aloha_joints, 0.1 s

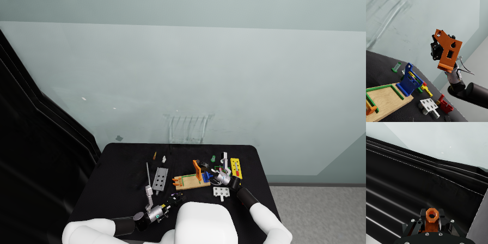R joints 39 32 -56 -67 113 31 50, 510 -17 262, 31 88 36, 35 25 -90, 20. L joints -38 63 98 -106 -92 -37 -19, 360 70 124, 61 -79 -4, -60 -50 62, 53. Camera -79 65 1197, 70 2 -71, 5 -100 3
[-0.665, 1.103, 1.712, -1.850, -1.609, -0.644, -0.337, 0.78, 0.676, 0.557, -0.979, -1.171, 1.979, 0.540, 0.877, 0.30]

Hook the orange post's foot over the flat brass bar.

[-0.658, 1.130, 1.722, -1.866, -1.638, -0.610, -0.342, 0.80, 0.676, 0.557, -0.979, -1.171, 1.979, 0.540, 0.877, 0.00]
